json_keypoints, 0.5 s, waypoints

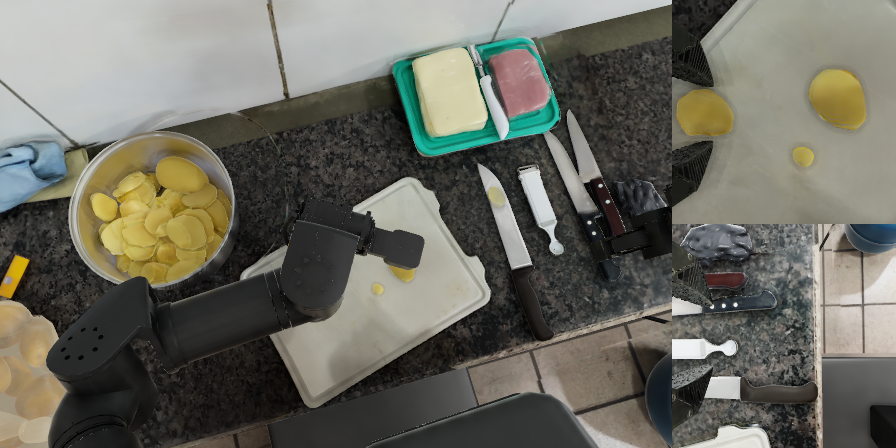R 235 -384 161, 0 0 -100, 0 100 0, 55. L 356 19 18, 0 0 -100, -87 49 0, 51. Camera 205 54 958, 21 -5 -98, -25 -97 0
{"right": {"points": [234.3, -384.0, 281.4, 234.8, -421.8, 161.4, 235.0, -346.3, 161.4]}, "left": {"points": [356.1, 18.9, 137.8, 325.4, 37.0, 17.8, 387.4, 1.8, 17.8]}}

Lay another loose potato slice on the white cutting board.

{"right": {"points": [234.3, -384.0, 281.4, 235.0, -422.1, 161.4, 235.1, -346.2, 161.4]}, "left": {"points": [360.0, 25.2, 162.6, 328.1, 43.6, 42.5, 392.9, 7.2, 42.7]}}
